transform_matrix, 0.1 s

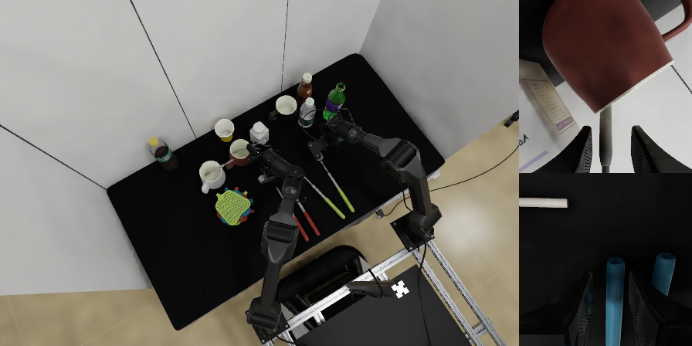R 411 -218 22, 0 -9 -100, 100 3 0, 26. L 526 57 112, 90 26 -36, -1 83 56, 28. Camera 85 254 1362, 26 -13 -96, -49 -87 -1
right matrix: -0.029 1.000 0.002 0.411 0.996 0.029 -0.086 -0.218 -0.086 -0.001 -0.996 0.022; gripper: 0.026
left matrix: -0.443 -0.012 0.896 0.526 0.495 0.831 0.255 0.057 -0.747 0.557 -0.362 0.112; gripper: 0.028

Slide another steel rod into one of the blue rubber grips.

right matrix: -0.019 1.000 0.007 0.413 0.996 0.020 -0.083 -0.220 -0.083 0.006 -0.997 0.014; gripper: 0.021
left matrix: -0.436 0.005 0.900 0.530 0.503 0.830 0.239 0.055 -0.746 0.557 -0.364 0.110; gripper: 0.022
